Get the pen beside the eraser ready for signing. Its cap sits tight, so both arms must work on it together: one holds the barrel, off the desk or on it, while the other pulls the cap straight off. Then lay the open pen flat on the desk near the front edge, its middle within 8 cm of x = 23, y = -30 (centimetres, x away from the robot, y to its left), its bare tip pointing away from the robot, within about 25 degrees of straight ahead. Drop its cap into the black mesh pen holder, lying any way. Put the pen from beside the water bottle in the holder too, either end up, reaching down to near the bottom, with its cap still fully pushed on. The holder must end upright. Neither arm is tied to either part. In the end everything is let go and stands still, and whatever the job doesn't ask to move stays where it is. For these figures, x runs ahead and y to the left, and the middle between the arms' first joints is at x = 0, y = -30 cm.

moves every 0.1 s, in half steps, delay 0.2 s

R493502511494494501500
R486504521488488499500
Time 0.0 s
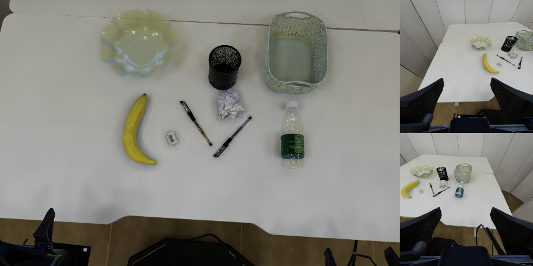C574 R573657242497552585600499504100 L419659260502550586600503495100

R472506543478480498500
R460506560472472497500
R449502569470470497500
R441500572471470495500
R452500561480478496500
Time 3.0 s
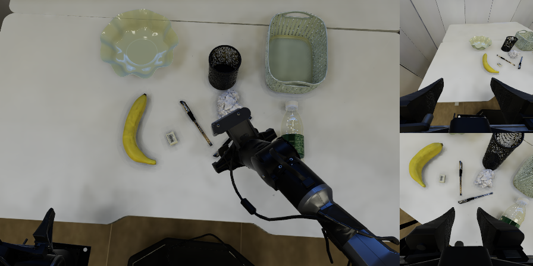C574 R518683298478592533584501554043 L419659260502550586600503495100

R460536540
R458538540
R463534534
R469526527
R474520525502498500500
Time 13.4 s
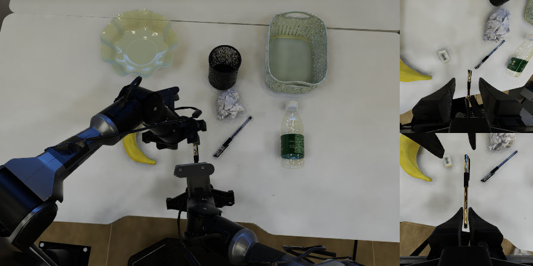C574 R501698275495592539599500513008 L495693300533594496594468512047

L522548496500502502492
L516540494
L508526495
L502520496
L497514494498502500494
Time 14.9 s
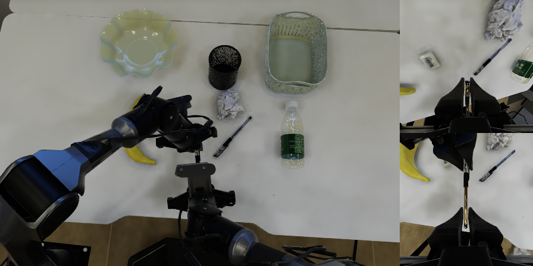C574 R501698275496592538599499512008 L501703300533594497594467511009

L493504495498500502491
L493504495
L493504495
L492504505
L491504515
L489502533
L489500547
L486500546
R496500496 L483498552
R497500494 L482498560506496499491
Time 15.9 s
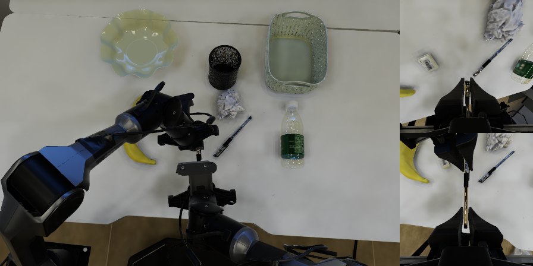C574 R502698276496592539599500511008 L502703301532594493594469510009

R497500492 L482496564508496499491
R495502490 L481496568510496499491
R495502486 L481496568512494499491
R494502484 L479496572514494497491
R494504482 L480496576516492496491
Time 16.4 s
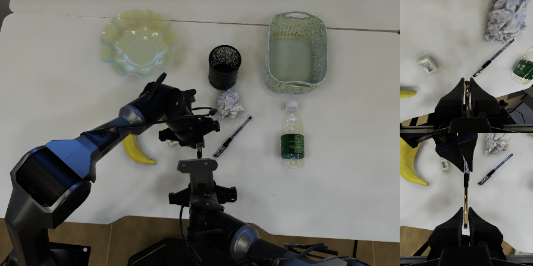C574 R502697277496592540599500511008 L502703302531594488595470510009

R496504482 L478496581516492496491
R494506480 L478494581518492496492
R497504486 L484492556514496499492
R503504494 L496494522508500499492
R506504497 L497498508
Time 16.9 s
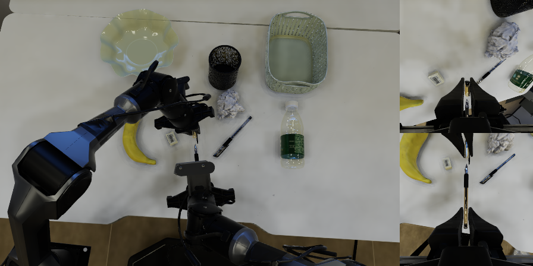C574 R501697276495592540599499513008 L499704312532594493594469513009

R506504497 L497498508
R506504497 L497500506
R506504497 L497500506
R504502498 L497498506
L497500506
L497500506
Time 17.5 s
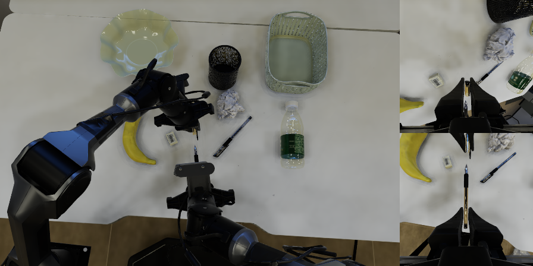C574 R501698275495592539599499513008 L499703313533594495594468513009

L497500506
L497498506
L497498506
L497498506
L497498506
L497498506
L496498504
L498498504
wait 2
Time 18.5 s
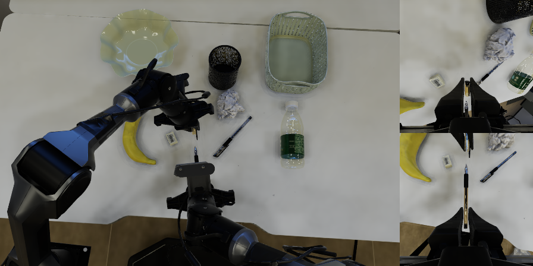C574 R501698275495592539599500513008 L499703314532595495594468511009

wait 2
R500518500502500502494 L499480510504502500492
R500538500506500501494 L500458516506504499492
R500556500508498501494 L501436526518510500492
R498568500508498499494 L501422528526514501492
R498554500506498499494 L498432524524512502492
R498542500 L505430526528514501492
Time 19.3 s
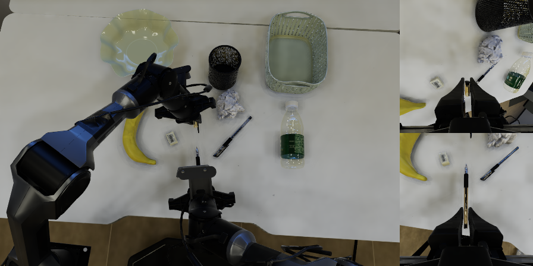C574 R501703275495591541599500511008 L500698318533594501594467507009

R500534500 L511428525532518501492
R500528498 L515424531538522500492
R502524498 L518422536542522500492
R502516498500496498520 L522424542546522499492
R502510498500496498520 L522428542546522499492
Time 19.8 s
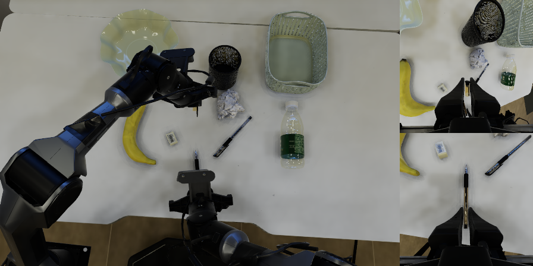C574 R501710275494590543599501511008 L500685326533593517594469489009

R502508498500496498514 L526432544546522499492
R502508498 L527434546546522497492
R504486504500498498500 L529436547546522497492
R509464509498500498500 L531436549546522497492
R519446526492514501500 L535440551546522497492
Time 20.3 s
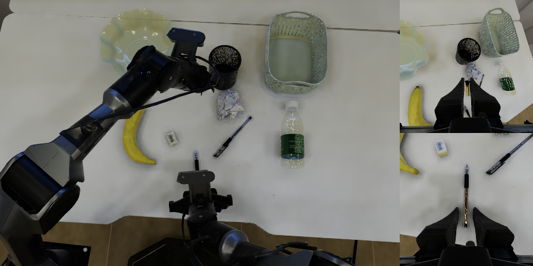C574 R501711275494590543599501512026 L504674336537585539591476467009

R528436543488530503500 L539446552546522497492
R524454536490526501500 L530466535532516499492
R528468539488528501500 L536478541530516501492
R531474547484532504500 L543480550534518501492
R538478558482540506500 L550484555534516499492
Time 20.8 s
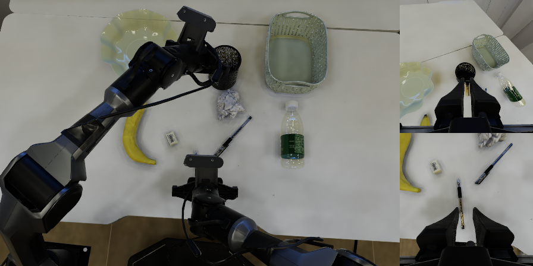C574 R504702280497592538600504499026 L510664347544571555585487449009

R542484562480542504500 L548490554528514499492
R544494562480542504508 L531492533518508498492
R544500562478542502508 L517494512510506499492
R545504564478542504508 L510492501
R544506562478542504500 L508492499
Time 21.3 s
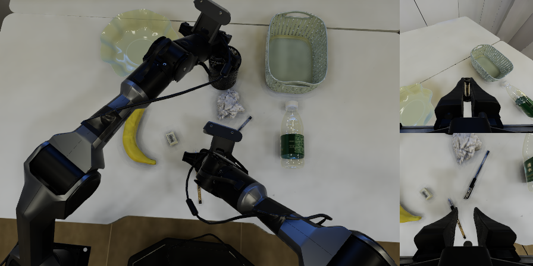C574 R511697293502596528595507469032 L517664357549561562580497440009

R532506541484528502500 L506492499
R528506535486522501505 L506494499
R526508536488520501505 L506494499
R524508536488520503500 L506494499
R525508534490518501500 L506494499
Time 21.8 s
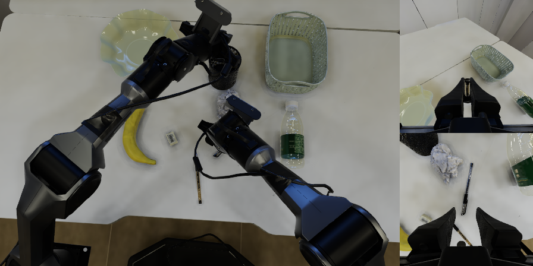C574 R518698304504599516584505446041 L517663357549560563580498439009

R518506520492512501500 L506494497
R514506517492508499500 L506494497
R512506515494506501500 L504496498
R512506515494506501500 L504496498
R514506515494506501500 L504496498
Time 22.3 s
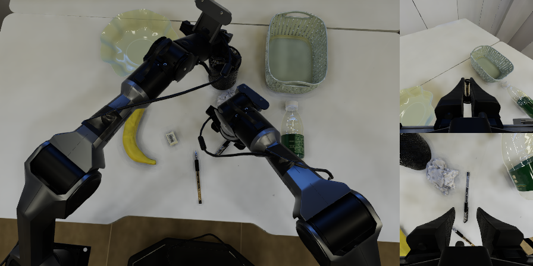C574 R522698310504599511578504437042 L517663357549560563579498439009

R514506515494506499500 L504496498
R514506515496506498500 L504498498
R509506511 L504498496
R507506505 L504498496
R504506502 L504498498
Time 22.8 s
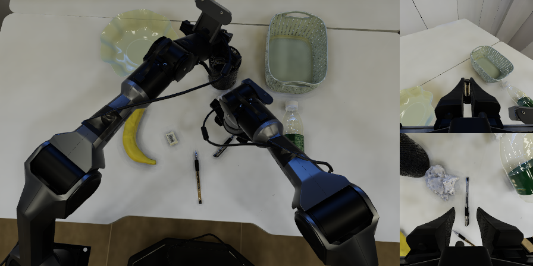C574 R524699313504600509575503434042 L517663357549560563579498439009

R504506502 L504498498
R504504502 L504498496
R504504502 L504498496
R504504502 L504498496
R504504502 L504498496
R504504502 L504498496
R504504500 L504498498
R504504500 L504498498
R504504500 L504498498
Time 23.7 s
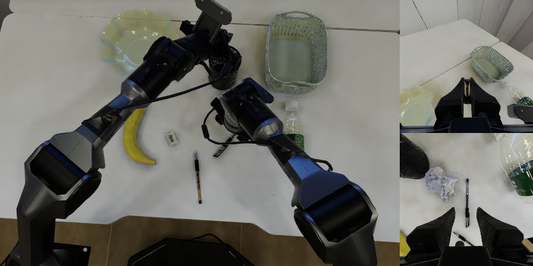C574 R524699313504600508574503433042 L517663357550560563579498439009

R502504500 L504498498
R502504500 L504498496
R502504500
R502504500
R502504500
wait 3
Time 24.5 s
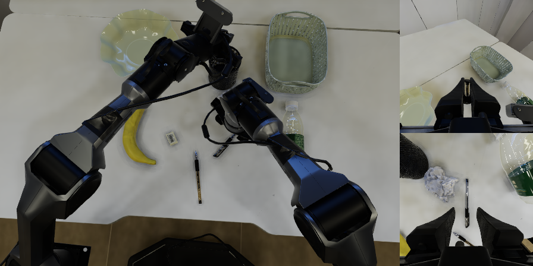C574 R524699313504600508574502433042 L518663357550560563579498439009

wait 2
L500508504494496499492
L503518508486492497492
R511512513492500505480 L505546512476484496492
R524526524487500509480 L503578514465478495492
R522522520489500507490 L501572508472482499492
R520540516489500507500 L499580506474484501492
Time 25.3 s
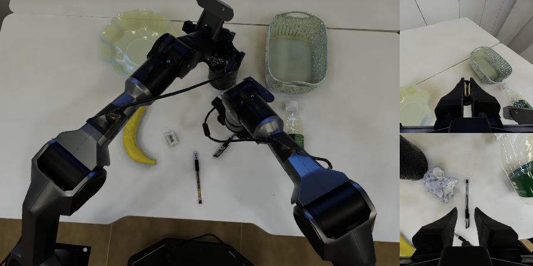C574 R525700315503600506574502433028 L519665358549562562582492444009

R516556517491500507500 L497582508474484499492
R509550511493498507500 L497564508480486498492
R505542510 L495560507486490501492
R501534510 L493552507490494501492
R497526508 L493540507494496501492
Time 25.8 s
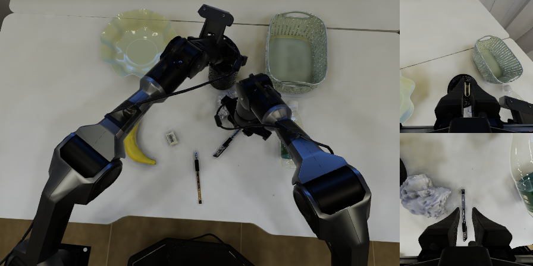C574 R530710317499600496573498432023 L520680359544571555587482455009

R498524504 L493532507
R500516500500500500477 L491524507
R500514500500500500477 L491520507
R502514496500500498491 L491518507
R502514496500500498493 L489518507
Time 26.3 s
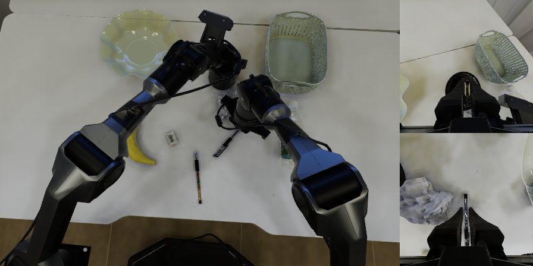C574 R529712319498600498574501432009 L520684359543572554588481456009

R502514496498500498493 L489518507
R503514494498500498493 L490516505
R503514494 L489516507498498502518
R502514496 L489516507498496502518
R503514494 L488516505498496502513
R503514494 L488516505
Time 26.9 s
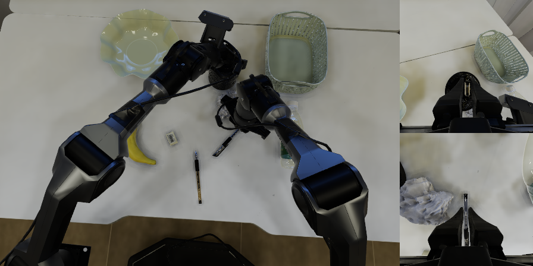C574 R529712319497600498574501432008 L520684359543572554588480456025

R503514494 L490514505
R503514494 L491512507
R503514494 L491512507
R503512494 L491512507
R503512494 L480492498502502502500
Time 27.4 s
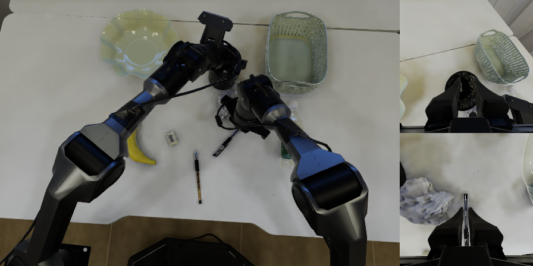C574 R529712319497600498574501432008 L520685359543572554588480457025

R503514494 L469474489506506503500
R504498496 L450460479512510503500
R502484496 L437446474518514500500
R502470496 L429444471522514498500
R502472500 L448460481516510498500
R499448506506496501493 L446468479516510498519
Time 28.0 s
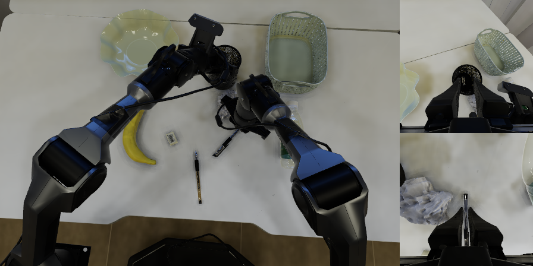C574 R529712318498600498574500432008 L513680354546570555585483450025

R495422513515492505493 L437474474516512500519
R494402519519488508493 L426474467518514500510
R496420517517488506493 L444478480514510501500
R496430517519486506493 L442476480514508501522
R495436515521484506493 L435478472514510501522
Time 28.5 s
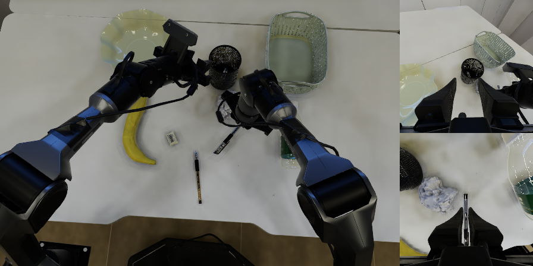C574 R529703319496600501576504435008 L501673348551564557580488441044

R496430517523480506493 L424478465516512500511
R495446515519484504493 L441482478514508499500
R496450517520484504493 L441480478512508499522
R496450519522482504493 L437478470512508499522
R494444521527478505493 L428478459512512501511
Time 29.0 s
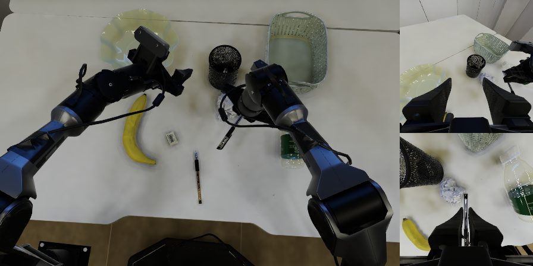C574 R528692321492599511582513445008 L489668342556557560576494435076

R496452519522484504493 L447484469508510501500
R494446523528480503493 L455484470506510499513
R493438527533476505493 L457484468504510498513
R491430533540470502493 L471488471502508498507
R492426537544468502493 L484494481
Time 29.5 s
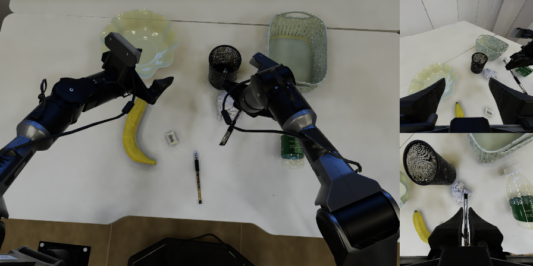C574 R527685324487597522587521456008 L477664338558553562573499432095

R490430537544468500493 L497498488
R490432537544468500493 L501502490
R490434539546468497493 L503502492
R490434539548470497493 L503502492
R488434539548472495493 L503502492
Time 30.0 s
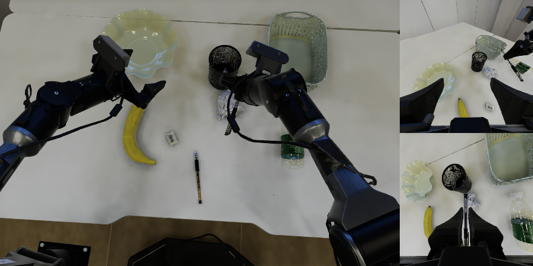C574 R525674330480589541594530482008 L474662336559552562572500431098

R488434539548474495493 L501502492
R488436541550474493493 L501502492
R488436541552476493493 L501502494
R486436544551478491493 L501500494
R486436546551478491493 L501500494
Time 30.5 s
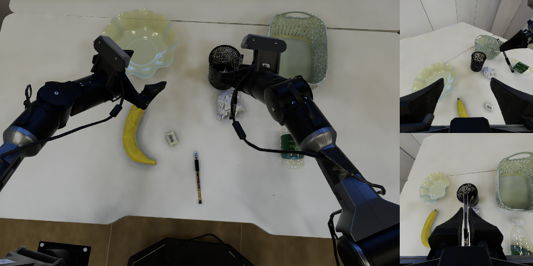C574 R522666337472575560596528509008 L474662335559553561572500431098

R484436546553480489493 L499500494
R485438548553480489493 L500500496
R483444550553484491493 L501502494
R479452554553484489493 L502502496
R479460554547488491493 L500502496
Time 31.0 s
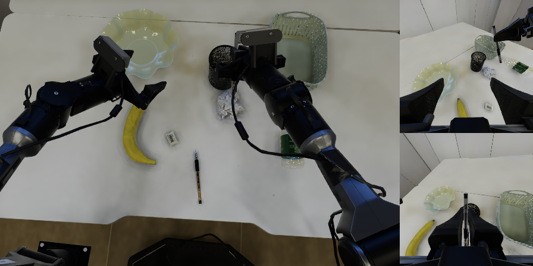C574 R519657346467555577594516529008 L474662335559552561572500431098

R481464550542492494493 L500502496
R482462544536494496493 L502502496
R485460536530496499493 L500502496
R489462529524498504493 L500502496
R490466525520500504493 L500502496
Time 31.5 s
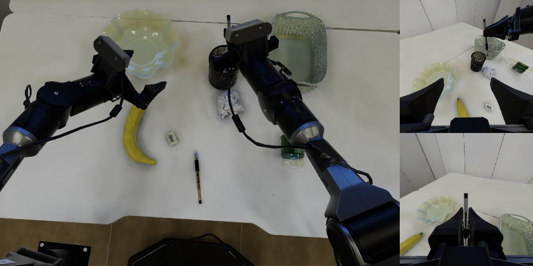C574 R516655355464538585592502539008 L474662335559552561572500430098

R490468523519500506493 L500502496
R490470521517500504493 L500502496
R490470519515500507493 L502502496
R492468519515500505493
R493470515515500505493
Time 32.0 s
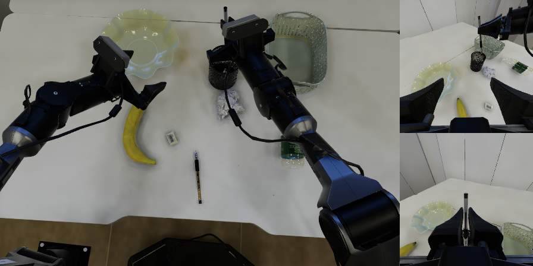C574 R514654360463530588592500539008 L474662335560552561572499430098

R495472509513500505493
R496472504510500503493
R496472504508500503493
R496472502508500503493
R496472502508500503493
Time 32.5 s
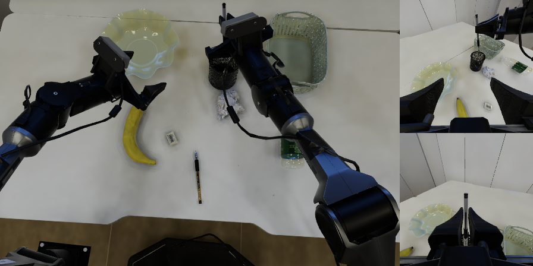C574 R513654362463527589592499539008 L474663335560553560572499430098

R496474502508500503493
R496474502508500503493
R496474502508500503493
R496474500508500503493
R496472500508498503493
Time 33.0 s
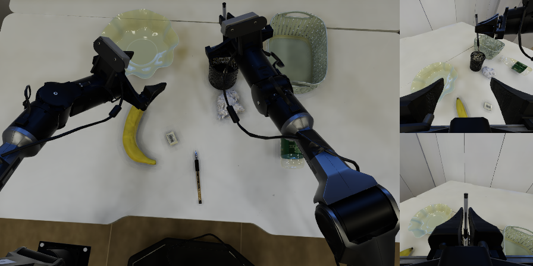C574 R513654362463527589592500539008 L474663335560553560571499430098

R496474500508498501493
R496474500508500503493
R498474502508500503493
R498474502508500503493
R496474502506500503493
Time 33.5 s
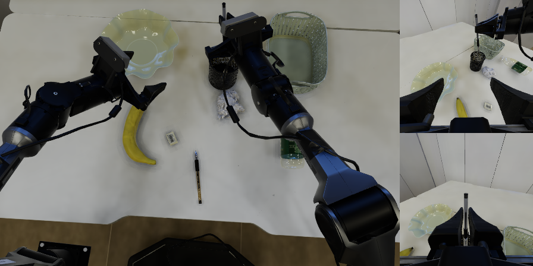C574 R513654362463527589592499539008 L474663335560553560571499430098

R496474500506500503493
R496474500506500503493
R496476500506500501493
R496476500508498501493
R496476500508498501493
R496476500506498503493
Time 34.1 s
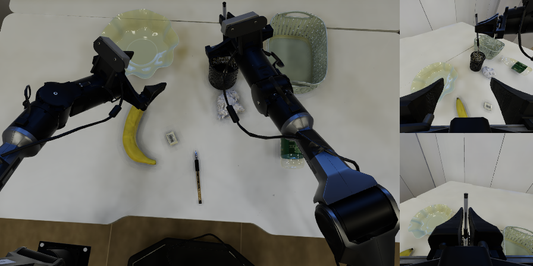C574 R513653362463527589592500538008 L474663335560553560571499430098

R498476500506500503493
R498476502506500503493
R498476502506500501493
R498476500506500501493
R500490498506500501493
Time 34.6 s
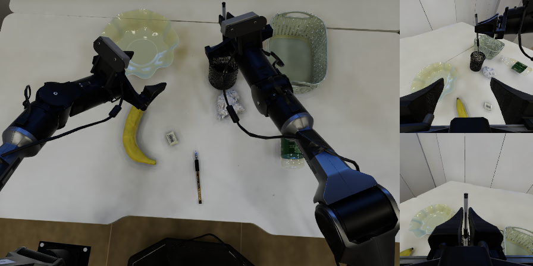C574 R513653362463527589592500539008 L474663335560553560571499430098

R501504494506500503493
R503532490506500503493
R503554488506500503493
R503566488506500503493
R501570490506500501493
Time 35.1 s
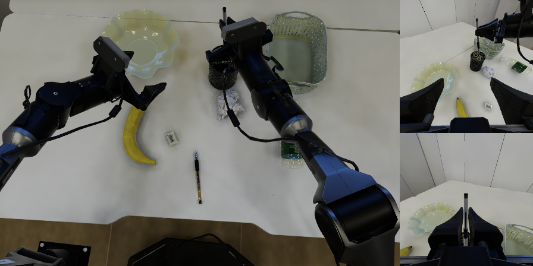C574 R514658361463527589592499539008 L474663335560553560571499430098

R499566492508498503493
R497564494508498503493
R498550496508498503493
R498536498506500503493
R496516498506500503493
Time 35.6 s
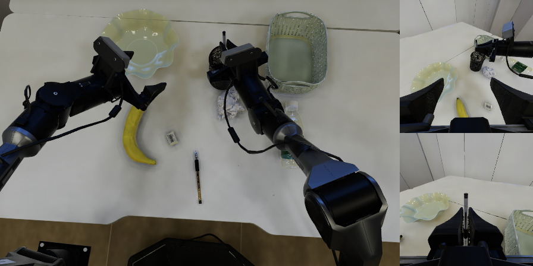C574 R515676358463527589592499539008 L474663335560553560571499430098

R496502500508498503493
R496490500508498503493
R496486500506500503493
R496484500506500503527
R496484500506500503527
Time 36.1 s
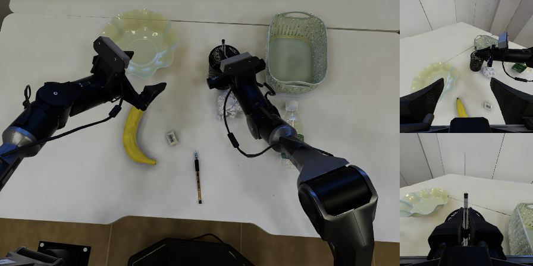C574 R515682358463526589592499539008 L474663335560553560571499430098

R496484498506498503519
R496486498
R496486498
R496486500
R496486500
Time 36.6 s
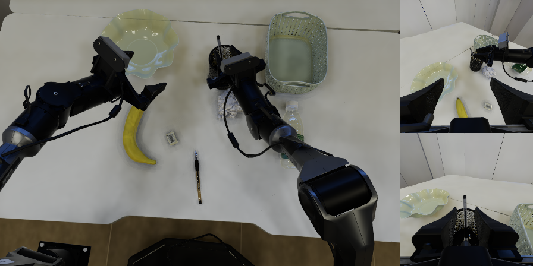C574 R515682358463526589592499539033 L474663335560553560571499430098

R498486500
R496486500
R503476486
R507466473
R517444450508500503519
R524420437513500505519
R525406427517500506540
R527406425517500506533
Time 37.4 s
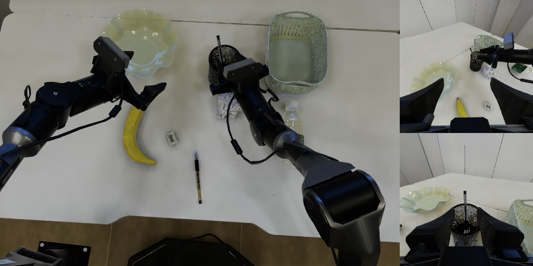C574 R517681353463527589592499539047 L474663335560553560571499430098

R522418436515498507534
R517432450513498505518
R507450471509500505508
R501464486508498503500
R497472492506498503500
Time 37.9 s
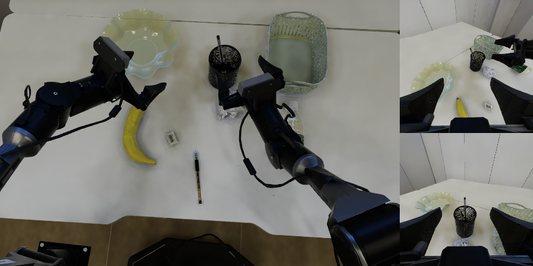C574 R522669340463522590592499538099 L474663335560553560571499430098

R497476494506498503500
R496476496506498503500
R496476496506498503500
R498476496506500503500
R496476496506500503500
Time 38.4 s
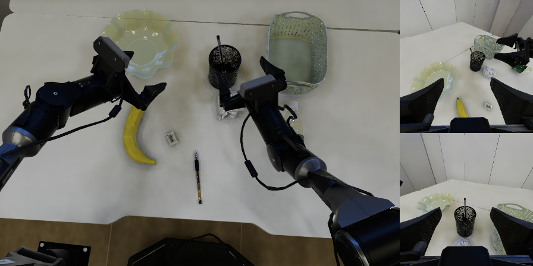C574 R523668339463522590592499539099 L474663335560553560571499430098

R496476496506498503500
R498476496506498503500
R498476496506500503500
R496476496506500503500
R496476496506498503500
